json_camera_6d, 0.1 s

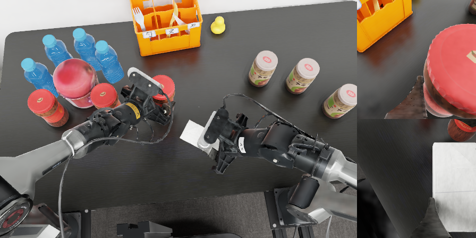R 82 56 768, -45 6 89, 45 -85 29, 49. L -49 -58 848, 47 -33 82, 79 57 -23, 69. Camera 895, -1 -34 -94
{"right": {"position": [0.082, 0.056, 0.768], "rotation": [-0.769, -0.531, -0.356, 0.452, -0.845, 0.286], "gripper": 0.049}, "left": {"position": [-0.049, -0.058, 0.848], "rotation": [0.390, -0.754, -0.528, 0.789, 0.569, -0.230], "gripper": 0.069}}

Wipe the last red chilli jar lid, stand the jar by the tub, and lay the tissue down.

{"right": {"position": [0.052, 0.040, 0.740], "rotation": [-0.871, -0.398, -0.286, 0.311, -0.900, 0.306], "gripper": 0.034}, "left": {"position": [-0.085, -0.004, 0.828], "rotation": [0.377, -0.724, -0.577, 0.774, 0.589, -0.233], "gripper": 0.052}}
